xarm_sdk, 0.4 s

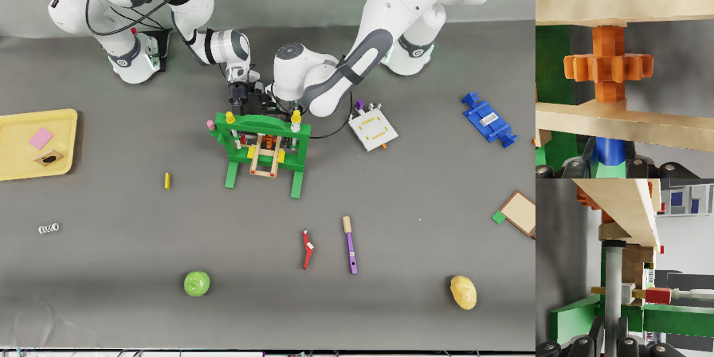R 320 -103 60, 98 -1 -19, 19 -3 98, 12. L 359 79 60, 27 2 -96, -95 13 -27, 22. Camera 827 39 1061, -32 -4 -95, 0 100 -4
right.set_servo_cartesian([320.2, -103.4, 59.9, 101.0, -1.5, 89.4])
right.set_gripper_position(124)
left.set_servo_cartesian([358.9, 79.5, 59.7, -164.5, 3.1, -97.2])
left.set_gripper_position(224)

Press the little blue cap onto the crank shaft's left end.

right.set_servo_cartesian([322.9, -84.0, 61.0, 101.1, -2.4, 91.9])
right.set_gripper_position(0)
left.set_servo_cartesian([352.5, 63.1, 63.5, -164.2, 3.0, -97.2])
left.set_gripper_position(1)
